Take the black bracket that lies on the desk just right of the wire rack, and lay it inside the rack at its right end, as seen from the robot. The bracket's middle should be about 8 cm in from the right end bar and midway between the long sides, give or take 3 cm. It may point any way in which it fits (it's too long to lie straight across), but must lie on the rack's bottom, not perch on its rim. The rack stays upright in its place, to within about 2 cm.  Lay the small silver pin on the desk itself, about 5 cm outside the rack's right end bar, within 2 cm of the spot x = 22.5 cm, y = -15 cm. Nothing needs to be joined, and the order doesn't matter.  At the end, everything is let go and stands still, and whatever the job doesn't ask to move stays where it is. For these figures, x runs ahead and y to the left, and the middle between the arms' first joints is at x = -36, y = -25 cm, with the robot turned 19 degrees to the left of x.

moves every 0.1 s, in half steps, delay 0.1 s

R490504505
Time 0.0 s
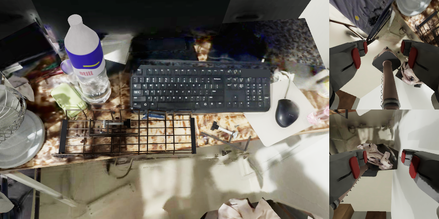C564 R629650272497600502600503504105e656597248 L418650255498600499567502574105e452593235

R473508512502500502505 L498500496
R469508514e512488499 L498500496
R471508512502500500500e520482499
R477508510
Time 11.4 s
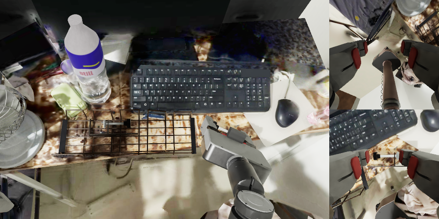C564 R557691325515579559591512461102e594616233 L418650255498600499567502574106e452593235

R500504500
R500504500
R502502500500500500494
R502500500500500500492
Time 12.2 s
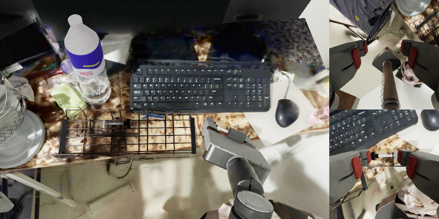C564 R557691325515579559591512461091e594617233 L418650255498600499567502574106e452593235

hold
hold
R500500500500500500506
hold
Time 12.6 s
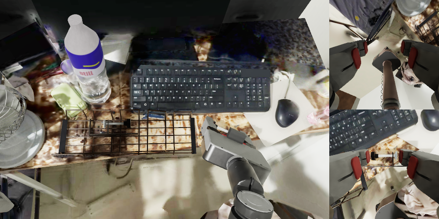C564 R557691325515579559591512461090e594617233 L418650255498600499567502574106e452593235

hold
R500500500500500500507
hold
hold
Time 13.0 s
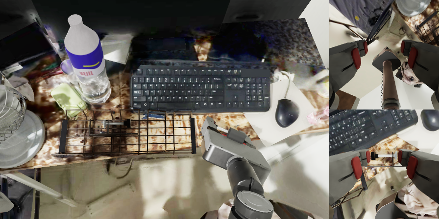C564 R557691325515579559591512461087e594617233 L418650255498600499567502574106e452593235

R500500500500500500507
hold
hold
R500500500500500500508
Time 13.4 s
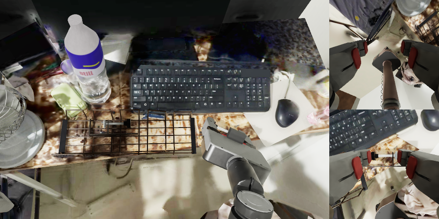C564 R557691326515579559591512461088e594617233 L418650255498600499567502574106e452593235

hold
hold
R500500500500500500508
hold
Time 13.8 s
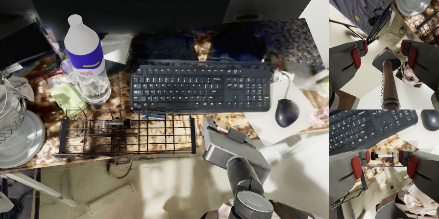C564 R557691326515579559591512461089e594617233 L418650255498600499567502574106e452593235

hold
R500500500500500500508
hold
hold
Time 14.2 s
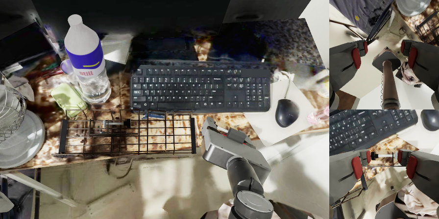C564 R557691326515579559591512461084e594617233 L418650255498600499567502574106e452593235

R500500500500500500508
hold
hold
R500500500500500500508
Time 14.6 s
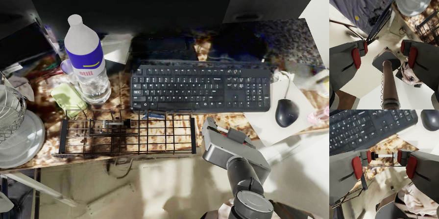C564 R557691326515579559591512461092e594617233 L418650255498600499567502574106e452593235

hold
hold
R500500500500500500508
hold
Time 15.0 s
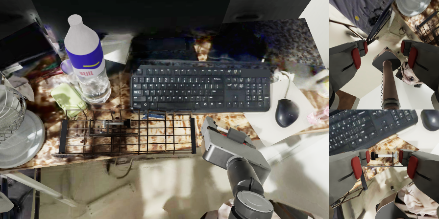C564 R557691326515579559591512461088e594617233 L418650255498600499567502574106e452593235

hold
R500500500500500500508
hold
hold
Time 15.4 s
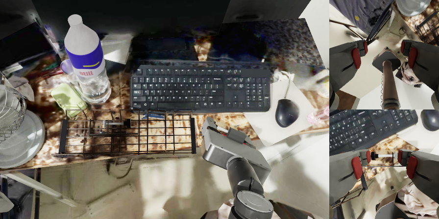C564 R557691326515579559591512461086e594617233 L418650255498600499567502574106e452593235

R500500500500500500509
hold
hold
R500500500500500500507
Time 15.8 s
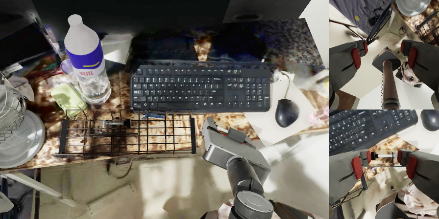C564 R557691326515579559591512461093e594617233 L418650255498600499567502574106e452593235

R502502502500500500493
R502502502
R502502502500500500508
R502502504500500500495
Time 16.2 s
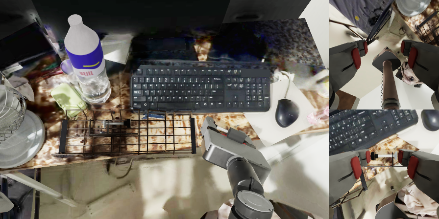C564 R557692326515579559591512461084e594617233 L418650255498600499567502574106e452593235

R502502504500500500495
R502502504500500500506
hold
hold
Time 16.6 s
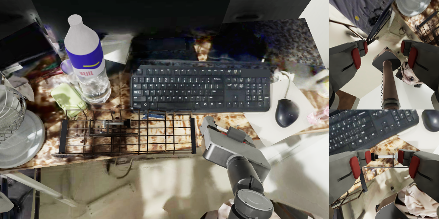C564 R558692327515579560591512461077e594617233 L418650255498600499567502574106e452593235

R500500500500500500505
R500500500500500500505
R500490500500500500505
R500476502
R500476504
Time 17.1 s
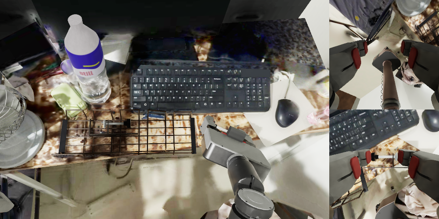C564 R558690327515579560591512461078e595616234 L418650255498600499567502574106e452593235

R500476502500498500500
R500474502500494500500
R500472502500492502500
R502472502500492502500
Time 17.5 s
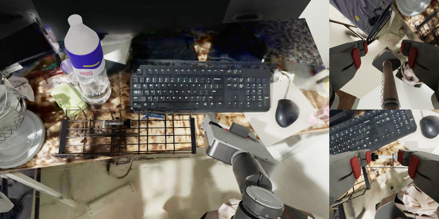C564 R557685327513579560592512464078e595616234 L418650255498600499567502574106e452593235

R502484502e504512494
R500484500502494502500e506514494
R498476498500492502500
R502472502500490502500
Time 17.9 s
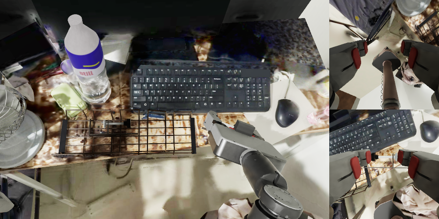C564 R557681327509579560594514468078e598619234 L418650255498600499567502574106e452593235

R500482502502494502500
R500496500
hold
hold
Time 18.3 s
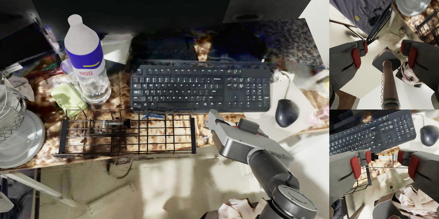C564 R557678327506579561595514472078e600620235 L418650255498600499567502574106e452593235

hold
R488500501500496500500
R476500500502492500500
R472500498502492500500
R480502499500494500500
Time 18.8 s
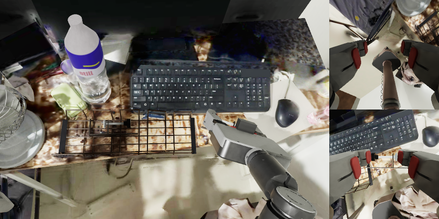C564 R554678327504579562596515475078e600620235 L418650255498600499567502574106e452593235

R480500499500494500500
R474500498502492500500
R472500498502492500500
R472502498502492500500
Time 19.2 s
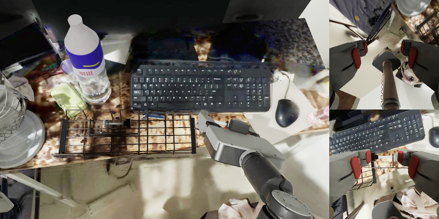C564 R549678327501578563597515480078e599620234 L418650255498600499567502574106e452593235

R472500498502492500500
R472500498502492500500
R478500498502492500500
R478502498500492500500
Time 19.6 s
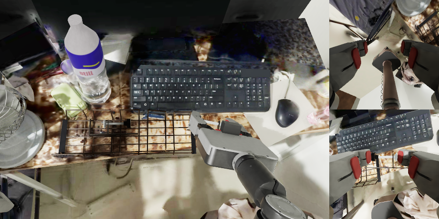C564 R543678326497577564598515486078e598620233 L418650255498600499567502574106e452593235

R474502498500492500500e487502489
R472500500502492500500e485502487
R470502498502492500500
R472502498502492500500
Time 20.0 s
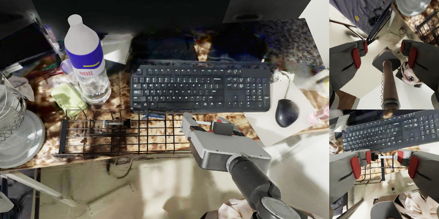C564 R538678326493577564598515492078e597620232 L418650255498600499567502574106e452593235

R472500498502492500500
R472500498502492500500
R480500499500494500500
R480500499500494500500
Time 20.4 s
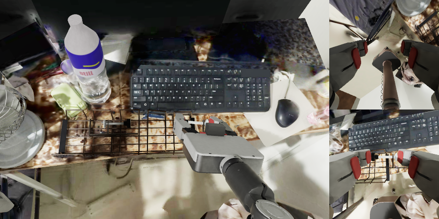C564 R533679326489576564599515498078e596619232 L418650255498600499567502574106e452593235

R474500498502492500500
R472502498502492500500
R472502498502492500500
R472500498502492500500
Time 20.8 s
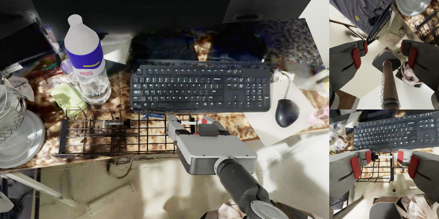C564 R527679326485575565599516504078e595619232 L418650255498600499567502574106e452593235

R484500499e496498498 Le500500500
R484500499500494500500e494500496
R476500498502492500500
R480500499
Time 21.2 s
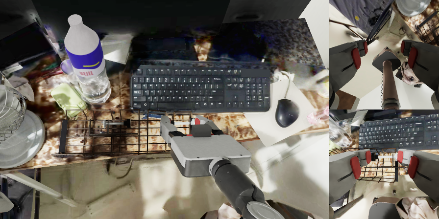C564 R522679325482574565598516509078e594618232 L418650255498600499567502574106e452593235

R480502499500494500500
R486502499e503494508 Le500500500
R486500501502494500500
R478502500502492500500
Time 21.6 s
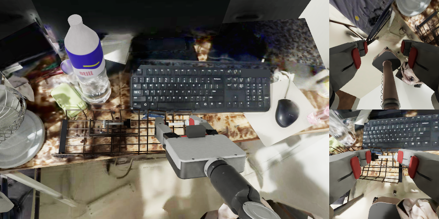C564 R519679325479574564598516513078e594618232 L418650255498600499567502574106e452593235

R472502498502492500500
R484502499e498494504 Le500500500
R486502499500494500500
R480500501502492500500
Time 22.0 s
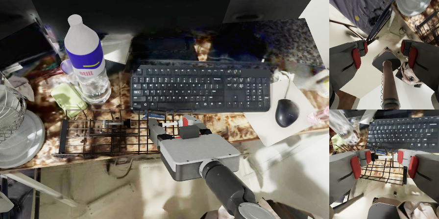C564 R514679325476573564597516517078e594617232 L418650255497600499567502574106e452593235

R486500501
Re498498500 Le500500500
R494506500
R490512499500498500500
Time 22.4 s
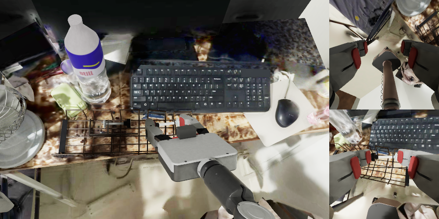C564 R512680325475573564597516520078e593616233 L418650255497600499567502574106e452593235

R488514499
R494508500e500494504 Le500500500
R494506500500498500500
R492508501
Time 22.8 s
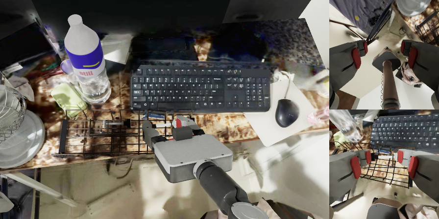C564 R510682325473573563596516522078e593616233 L418650255497600499567502574106e452593235

R494508500
R498508500
R500510500
R500510500
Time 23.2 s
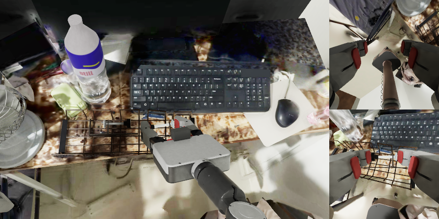C564 R509684325473573563596516522078e593615233 L418650255497600499567502574106e452593235

R500510500
R500508500
R500508500
R500506500
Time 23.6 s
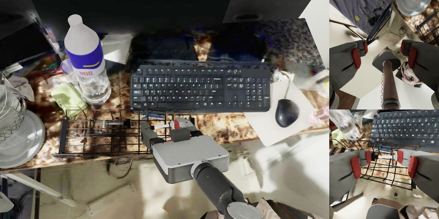C564 R509686325474573563596516522078e593616233 L418650255497600499567502574106e452593235

R500506500
R500506500
R500506500
R500504500
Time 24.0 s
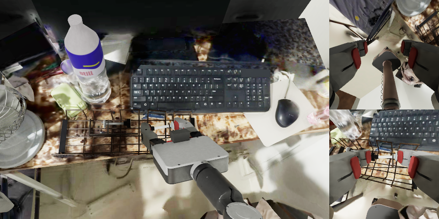C564 R509687325474573563596516522078e593616232 L418650255497600499567502574106e452593235

R500504500
R500504500
R500504500
R500506498
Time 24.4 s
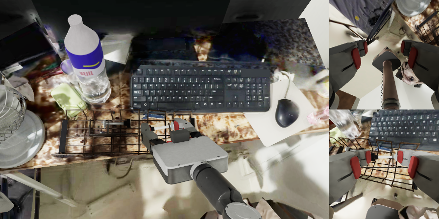C564 R509688325474573563596516522078e593616232 L418650255497600499567502574106e452593235

R500506500
R500506500
R502504500
R500504500
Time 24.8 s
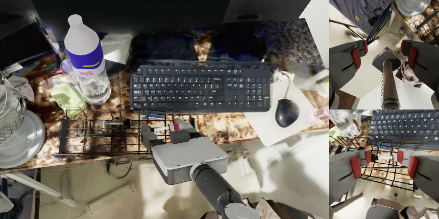C564 R509689325474573563596516522078e592616232 L418650255497600499567502574106e452593235

hold
hold
hold
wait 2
R500502500500500500514
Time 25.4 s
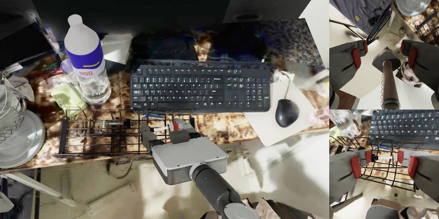C564 R509689325473572564596516522078e593616232 L418650255497600499567502574106e452593235

R500502500500498500514
R500500500500498500517
R502500500500500500521
R500488500
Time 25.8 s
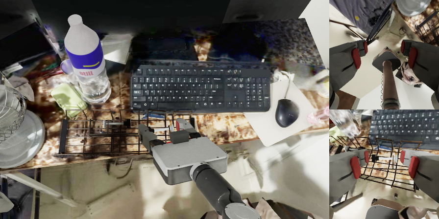C564 R509689325473572563596516522104e593616232 L418650255497600499567502574106e452593235

R500476500
R500472500
R502472500502500500506
R506472502
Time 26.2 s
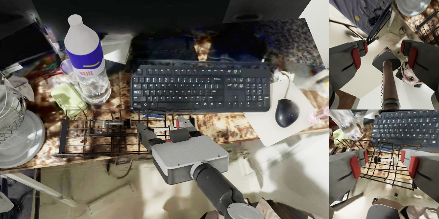C564 R509684324473572564596516522097e593616232 L418650255497600499567502574106e452593235

R508472503
R506472500502498500507e499510490
R506474500e497514486
R506476498
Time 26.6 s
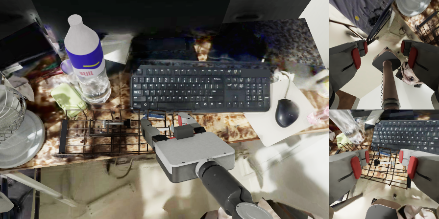C564 R511678325473572564596516523101e594618232 L418650255497600499567502574106e452593235

R516484503506498498486
R524494504510498499484
R530502502510498499510
R530500504510498499500e524542476
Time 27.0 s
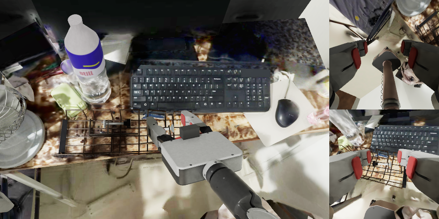C564 R515676326472568568596514525082e597623230 L418650255497600499567502574106e452593235

R530502504510498499500e520544469
R528504502510498499508
R528504502508498499500
R528502502508498499486
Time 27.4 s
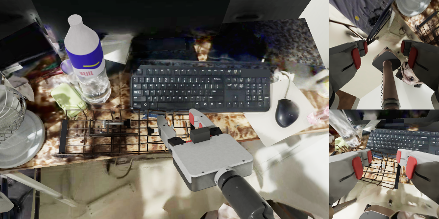C564 R521676326473564572596511527079e602630226 L418650255497600499567502574106e452593235

R530502504510498499493e519534465
R530504504510498499518e515536457
R530506502508498499500
R530502504508498499506
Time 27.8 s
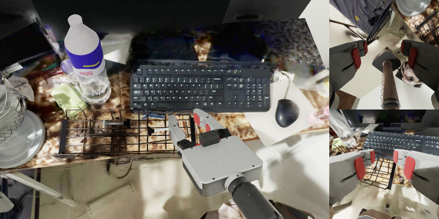C564 R526676327472558576595508530068e607637220 L418650255497600499567502574106e452593235

R532504504510498499500
R530504502510498499500e519528459
R524504502506498498500e503522456
R522504502506500500491
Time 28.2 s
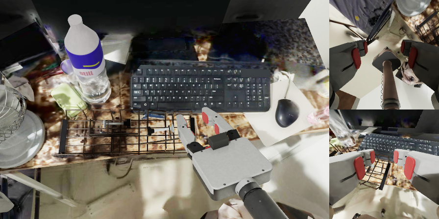C564 R532677328471553579595505531070e613641215 L418650255497600499567502574106e452593235

R528500504508498499484
R532504502508498497500
R530502504510498499507e519518463
R530504504510498499500e515518457
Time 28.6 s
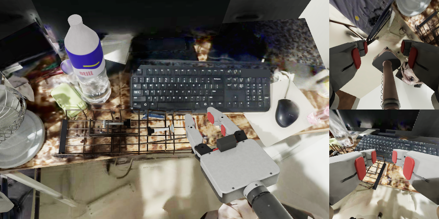C564 R537677329470548583594501533050e617644210 L418650255497600499567502574106e452593235

R532506502508500499500
R532502504510498499509
R526502504508498499500
R526504502506498496484e512508473
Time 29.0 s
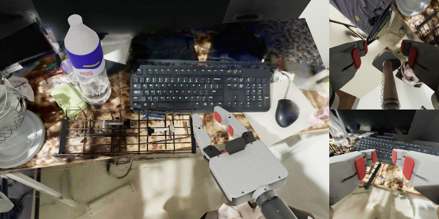C564 R543677330470543585594499534044e622647204 L418650255497600499567502574106e452593235

R528504504508498499489e514510469
R532506504508500501517
R532506504510498497500
R532506504510498497505
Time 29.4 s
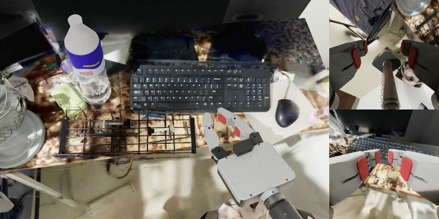C564 R548677330468537587593496536030e626649200 L418650255497600499567502574106e452593235

R532508504508498497508
R532504504510498499500
R524502504508500499500
R524508504506500496496
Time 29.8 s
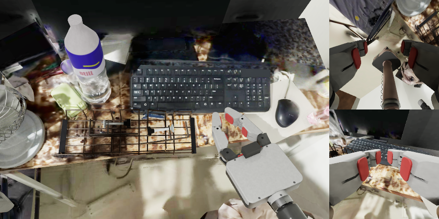C564 R554679331468532589593493536038e632649198 L418650255497600499567502574106e452593235

R524508504506498498484
R528512504
R526508504506500498500
R522504504506500498500
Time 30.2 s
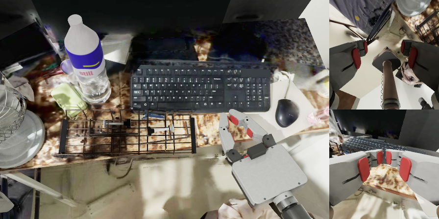C564 R558680332467528590593492536022e636649197 L418650255497600499567502574106e452593235

R522506504504498496500
R518504503504498498500
R516504503504500498505
R514502503504500498500
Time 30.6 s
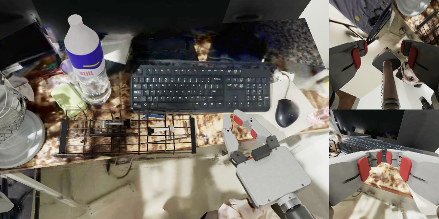C564 R561682332467526591592490537021e640648198 L418650255497600499567502574106e452593235

R514502503e523494514
R512502503504500498500
R510500503
R510500503504498498493
